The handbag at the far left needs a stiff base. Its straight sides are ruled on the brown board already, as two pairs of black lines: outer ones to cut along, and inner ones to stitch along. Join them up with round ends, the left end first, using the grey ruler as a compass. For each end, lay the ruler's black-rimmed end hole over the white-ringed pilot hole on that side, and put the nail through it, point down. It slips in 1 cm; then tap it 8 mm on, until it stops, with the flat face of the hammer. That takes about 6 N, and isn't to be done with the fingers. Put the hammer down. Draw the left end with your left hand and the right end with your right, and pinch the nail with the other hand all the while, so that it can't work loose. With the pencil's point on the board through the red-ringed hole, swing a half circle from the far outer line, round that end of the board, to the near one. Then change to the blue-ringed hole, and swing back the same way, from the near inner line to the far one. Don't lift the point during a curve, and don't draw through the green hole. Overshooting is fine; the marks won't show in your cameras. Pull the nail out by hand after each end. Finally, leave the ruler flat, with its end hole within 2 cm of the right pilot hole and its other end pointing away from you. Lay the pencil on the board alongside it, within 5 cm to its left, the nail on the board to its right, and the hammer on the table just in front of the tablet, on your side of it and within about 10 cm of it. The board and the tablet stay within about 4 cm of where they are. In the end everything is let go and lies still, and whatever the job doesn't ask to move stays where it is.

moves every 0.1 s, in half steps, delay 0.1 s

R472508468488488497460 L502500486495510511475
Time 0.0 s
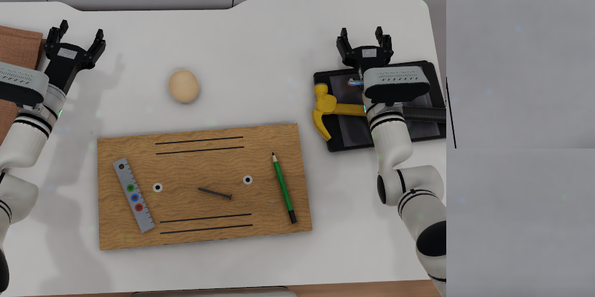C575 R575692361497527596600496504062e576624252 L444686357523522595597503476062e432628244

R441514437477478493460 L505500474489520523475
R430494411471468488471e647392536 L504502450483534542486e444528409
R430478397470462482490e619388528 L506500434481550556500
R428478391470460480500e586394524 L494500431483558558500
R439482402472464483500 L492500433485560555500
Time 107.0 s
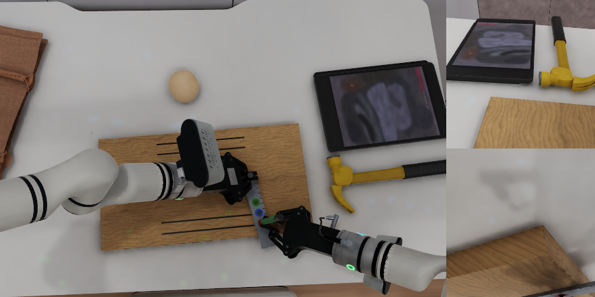C575 R524702270422554531463499407009e613610234 L524702290574564517523500403004e426612259

R478506495
R482506498
R484506498
R492504499e497508488
R498502498
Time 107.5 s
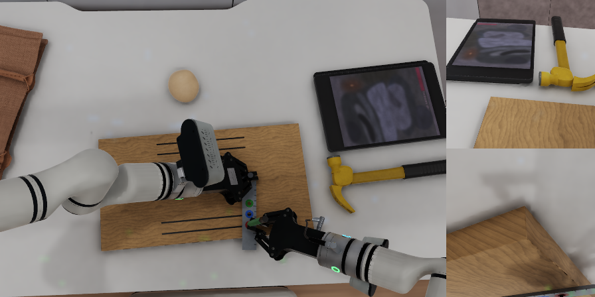C575 R519702269422554530463499407009e612612233 L524702290574564517523500403004e426612259

R504496498
R504488500
R506486517499502494491
R504486531497502490491
R502490532497500490491
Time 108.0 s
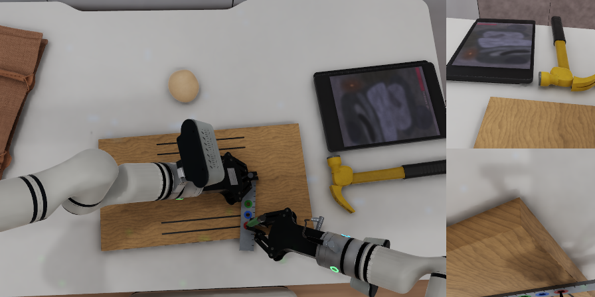C575 R520701271425560529462498407010e613611233 L524702290574564517523500403004e426612259

R502492531497500490491
R502494520499500494491
R499494510
R502498504
R501498506
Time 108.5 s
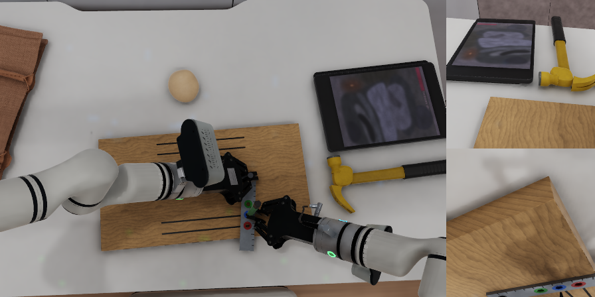C575 R520700274427563528463499407010e613609236 L524702290574564517523500403004e426612259

R501498506
R502498504
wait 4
R498502500
R496506500
R494508497
R494508497
R496508498
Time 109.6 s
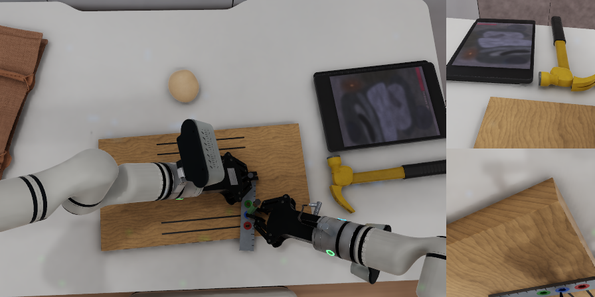C575 R520701274427562529462499407010e612610236 L524702290574564517523500403004e426612259

R498510498
R498510496
R496506498
R498506496
R500506496
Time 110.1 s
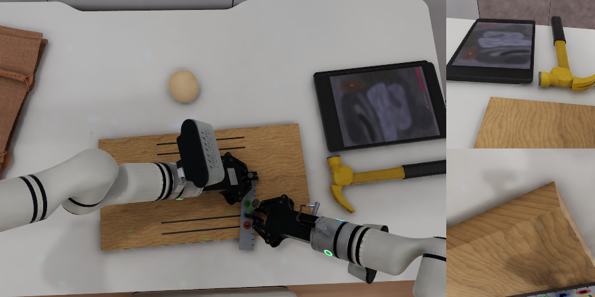C575 R519702274427562529462499408010e612611236 L524702290574564517523500403004e426612259

R502506496
R502506496
R502506496
R502506496
R502506496
R502506496
R502506496
R502506496
R502506496
R502506496
R502506496
R512504497
R521504496
R534504502
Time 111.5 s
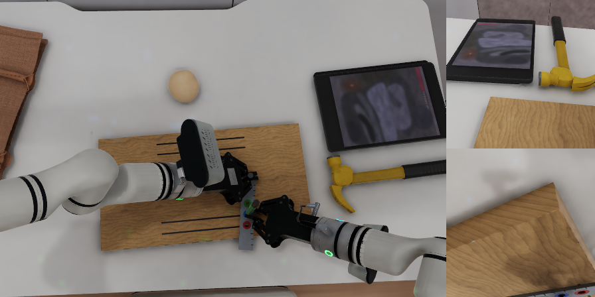C575 R520702274427562528463498407010e612610237 L524702290574564517523500403004e426612259

R543504509
R548504518502502500491
R548504522
R543504527
R541504531502500500491
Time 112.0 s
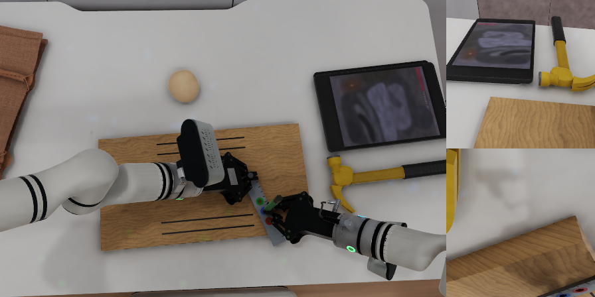C575 R530702278425560529462497408010e613605241 L524702290574564517523500403004e426612259

R536504537
R531504540504500500491
R525504541
R518504538502498500491
R512504538502498502491
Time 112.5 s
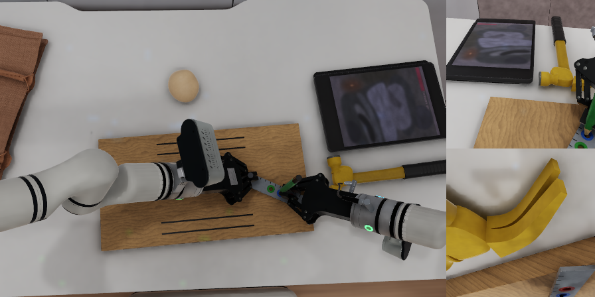C575 R536702286424558530462497408010e610604246 L524702290574564517523500403004e426612259

R507504539
R502504532502500500491
R500504532
R495504528502500500491
R492504529
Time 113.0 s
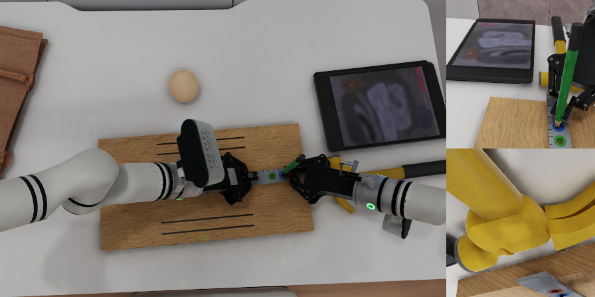C575 R536702295423556531461498408009e606606251 L524702290574564517523500403004e426612259

R491504525502500500491
R489504525
R485504520500498500491
R483504520
R482504518
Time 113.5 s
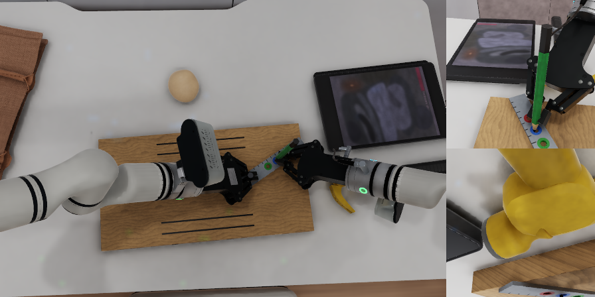C575 R533702301422555531462498408009e602608253 L524702290574564517523500403004e426612259

R480504516500500500491
R478504514
R478504514
R476504511500498500491
R475504511500496500491
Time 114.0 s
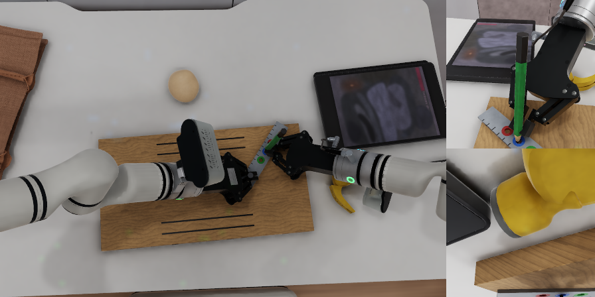C575 R528702305422554531462498408009e598609256 L524702290574564517523500403004e426612259

R473504507500494500491
R473504503500494498491
R472504501500494498491
R472504499
R472504495500494498491
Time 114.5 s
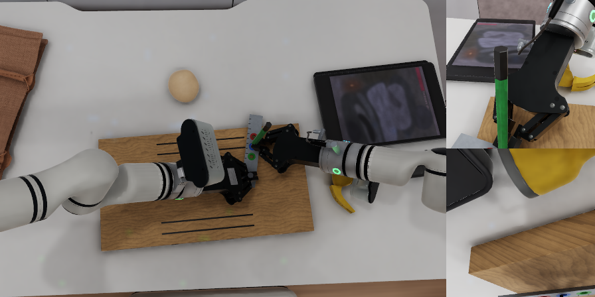C575 R521702307421554528466498406010e593610259 L524702290574564517523500403004e426612259

R474504495500494498491
R481504494
R485504494
R491500495
R495494495
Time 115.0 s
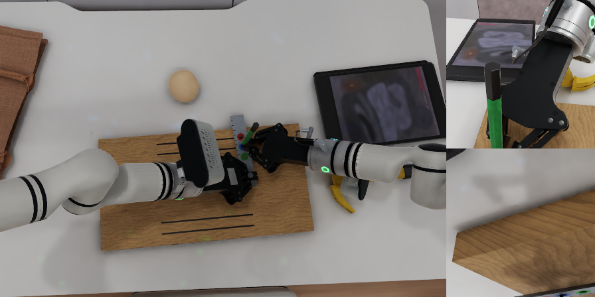C575 R517702306421555526468499405010e592609260 L524702290574564517523500403004e426612259

R502486498
R508478503
R530478516
R551478524
R548486522
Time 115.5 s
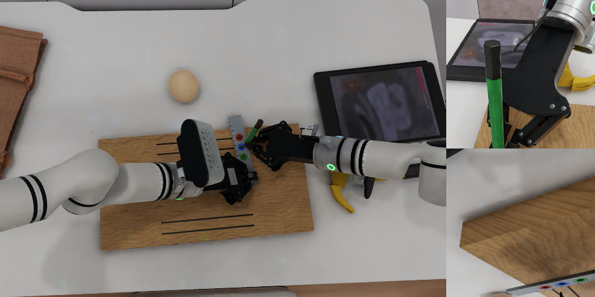C575 R524698309421555526468498405010e594606261 L524702290574564517523500403004e426612259

R529488513
R510494503
R504498500
hold
hold
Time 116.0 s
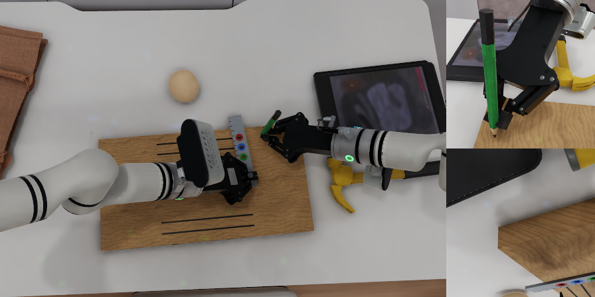C575 R526697310421555526468499405010e597603261 L524702290574564517523500403004e426612259

R508498499513492491491 L500494500
R516496502526486483491 L500486500
R533490508546478467491 L500482500
R547488508562470455491 L500480500
R558488507560468451491 L500478500
R560494503559468447491 L500476502
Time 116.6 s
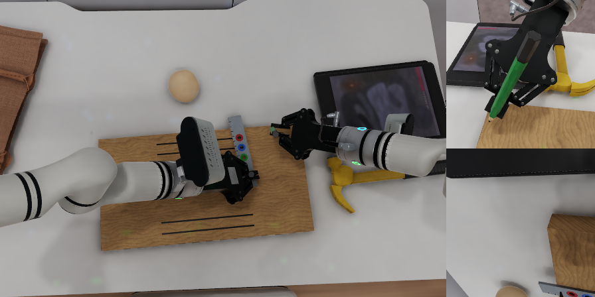C575 R533695312433565536500548413010e605598256 L524697290575564517523499403004e425608261

R556492505555464444491 L498472504504502500497
R557496497549464443491 L497468506508504503496
R554490504549460441491 L503482508535522514497
R552494500544458439491 L508496515559540525496
R550488506542456437491 L512504514569552532497
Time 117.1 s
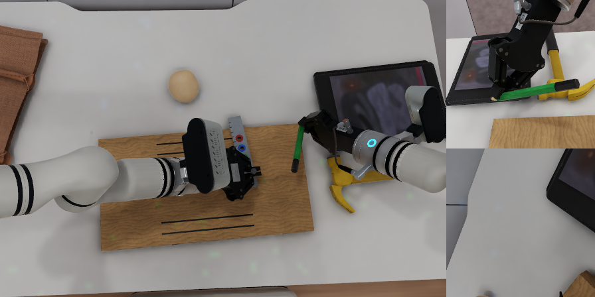C575 R548692314457575550566564461009e613593249 L524693292570568522501530405004e428602265

R547484510540456434491 L516508516574556537497
R545484509536454432491 L518508516574560539497
R541480513532452431491 L516512514569558543496
R534476518525456439491e467450556 L516512514567560544496
R528476519521460446491e461456554 L517512510561560546497
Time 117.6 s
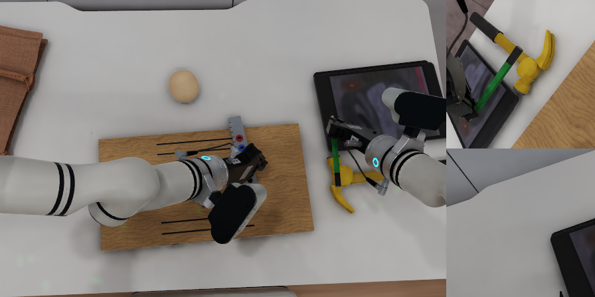C575 R561690315482579558598516509009e611586255 L528696296558574533437567461004e441598270

R514476522516470464491 L516512514559560547497
R505486513509484479491 L516512516559560549497
R502496502503492488491 L516512516556562551497
R494496501 L516512514554564553497
R496500500 L514510514546558550497
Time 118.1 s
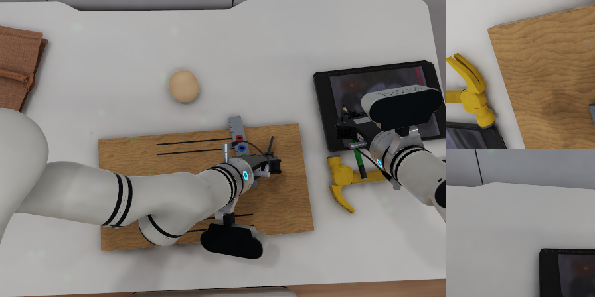C575 R563688317487578561598500520009e607582260 L531699301544578544412528538004e455598270

L513510512539552547497
L509506509526536533497
L507504505516520520497
L504502502509510511496
Le496508498
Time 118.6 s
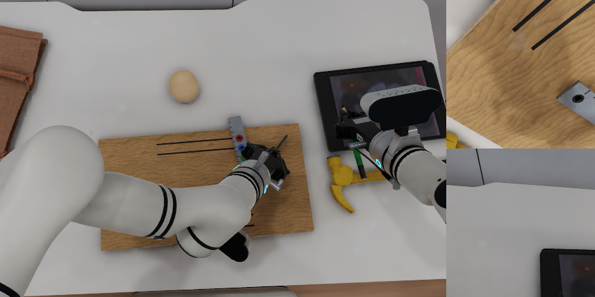C575 R563688317487578561598500521009e607582260 L533700302538579548421500562004e463599268

Le492508499
L496500502
hold
hold
hold
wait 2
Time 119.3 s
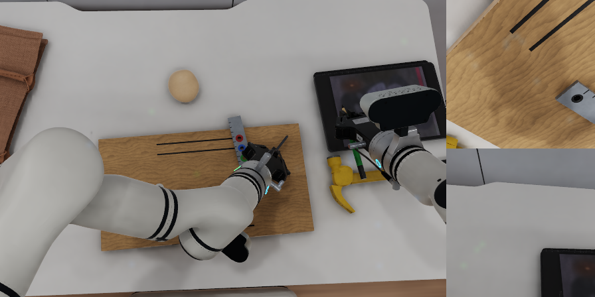C575 R563688317487578561598500521009e607582261 L532700302537579548421500562004e462601267

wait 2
L500512502
L500522502
L500528498e484542484
L502526496500500498496e480548480
L498520496
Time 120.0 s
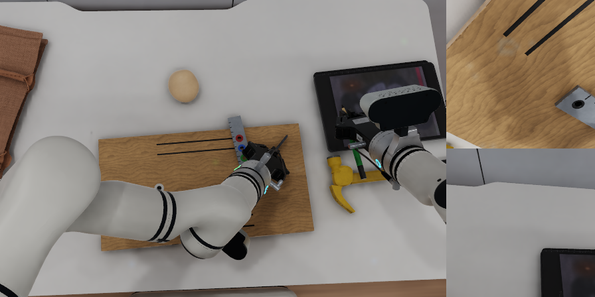C575 R563688317487578561598500521009e607582261 L533704303538578549421499562004e461605266

L500512496
L502504498498500500517
L502500498498500500517e481526488
L502498498500500500512e478530485
L497504494
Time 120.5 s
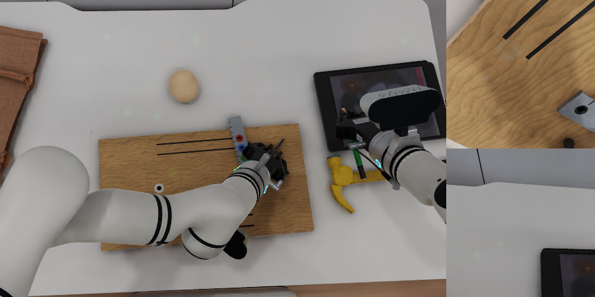C575 R563688317487578561598500521009e606582261 L532705304537579549421499561019e458609264

L496488485
L490472481
R476504495 L462462483e436510500
R455510493 L439456485e412514497
R411518483 L400464490498496498530
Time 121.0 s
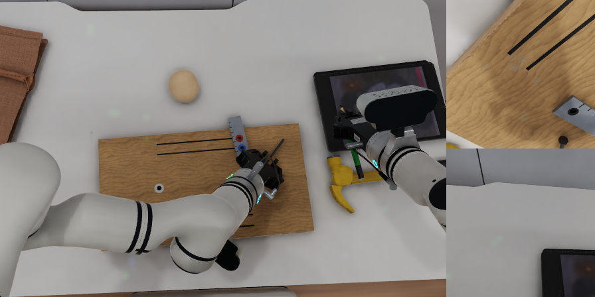C575 R559689317488578562598499520009e602585263 L526699298538579548422500562019e447610264

R386526478 L380464496500498500530
R366528474 L363468502502496502519
R368528476 L365466500e355492448
R370528476 L365466500e354488428
R368530474 L361468497500494498500
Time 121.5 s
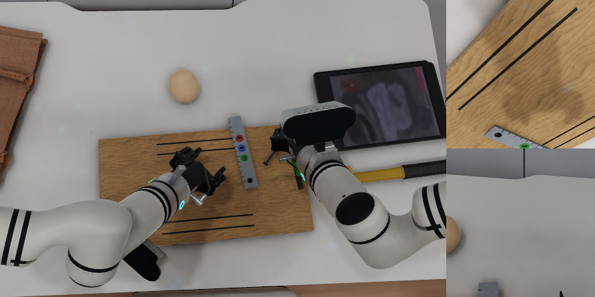C575 R531695312488578562598499520009e583598270 L495691294539579547422500563049e417603258

R380526474 L363464500
R394524475 L361464501
R427516483 L371468501e412434411
R453510486e454508497 L379472502e430438413
R480504496 L413480502
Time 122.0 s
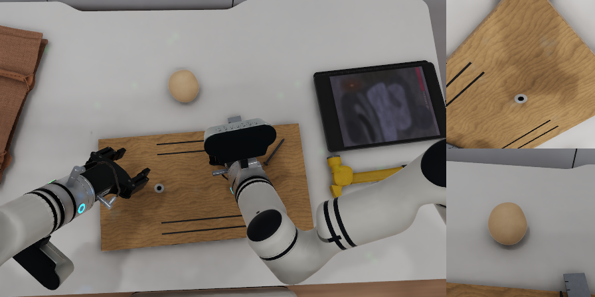C575 R508700308487578561598500521009e564606270 L463683292539579547421502562049e392588241

R492500499 L441486505
L473490507
L485494510
L495494509
L495494509
